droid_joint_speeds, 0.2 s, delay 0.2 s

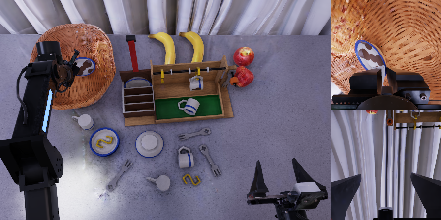R joints -3 0 0 -4 -1 0, 243 -261 233, 100 -2 -6, 2 100 3, 84. L joints 4 164 148 -42 3 -52, 651 299 52, 53 0 -85, -70 57 -43, 4. Camera 156 18 804, 40 -5 -92, -9 -100 1

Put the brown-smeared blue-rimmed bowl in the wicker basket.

[0.00, 0.00, 0.00, 0.00, 0.00, 0.00, 0.00, 0.00, -0.02, -0.05, 0.02, 0.00, 0.00, 1.00]
